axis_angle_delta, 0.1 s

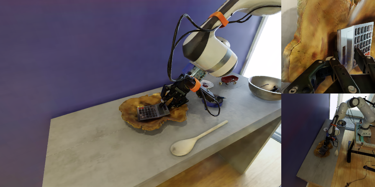R 526 417 45, 16 59 -79, 36 71 61, 35. Camera 146 739 442, 74 -39 -54, -49 -87 -4

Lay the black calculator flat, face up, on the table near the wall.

position: 0.0 0.0 -0.2; rotation: -0.99 -0.07 0.07 0.7; gripper: 3.5
